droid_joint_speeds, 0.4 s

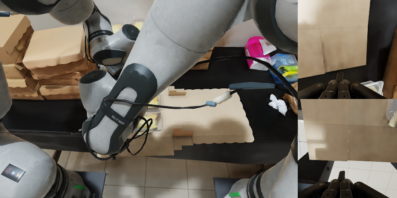R joints 39 23 30 -136 1 150 60, 128 155 50, -23 -1 -97, 10 -99 -1, 0. L joints -19 25 3 -132 53 155 112, 516 196 32, 21 31 -93, -6 95 30, 0. Camera -101 -5 724, 59 5 -81, 5 -100 -3

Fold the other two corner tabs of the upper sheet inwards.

[0.04, 0.13, -0.06, 0.03, -0.05, 0.09, 0.02, 1.00, 0.00, 0.02, 0.00, 0.00, 0.03, 0.01, -0.03, 1.00]
